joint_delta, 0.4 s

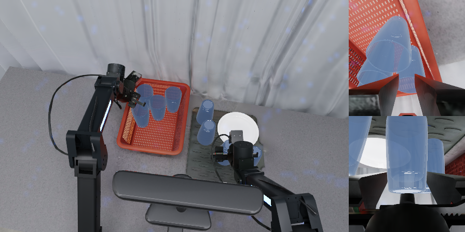R joints 12 97 41 15 3 3, 407 -177 129, 71 9 -69, -12 99 1, 62. L joints 1 136 123 -52 14 24, 561 226 167, 38 -23 -90, 44 90 -4, 23. Camera 2 22 1048, 49 3 -87, 10 -100 2

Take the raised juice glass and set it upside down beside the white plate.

R500515495522501503459 L500503464537501499501
